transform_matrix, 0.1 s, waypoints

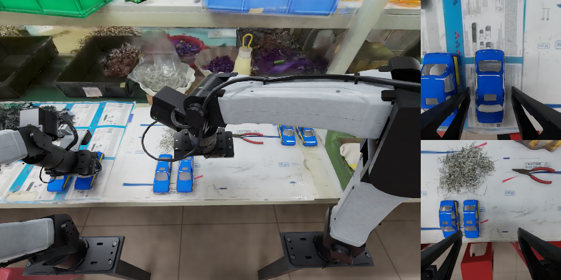R 219 -5 123, 35 -1 -94, 1 -100 1, 96. L 229 357 28, 35 -1 -94, 1 -100 1, 69. Camera -92 -7 552, 63 -3 -77, -2 -100 2
right matrix: 0.935 0.015 0.353 0.219 0.019 -1.000 -0.008 -0.005 0.353 0.014 -0.935 0.123; gripper: 0.096
left matrix: 0.937 0.010 0.348 0.229 0.013 -1.000 -0.006 0.357 0.348 0.010 -0.937 0.028; gripper: 0.069

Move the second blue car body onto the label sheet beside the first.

right matrix: 0.936 0.005 0.352 0.219 0.010 -1.000 -0.011 -0.004 0.352 0.014 -0.936 0.124; gripper: 0.095
left matrix: 0.943 0.006 0.332 0.231 0.010 -1.000 -0.009 0.357 0.332 0.012 -0.943 0.064; gripper: 0.071
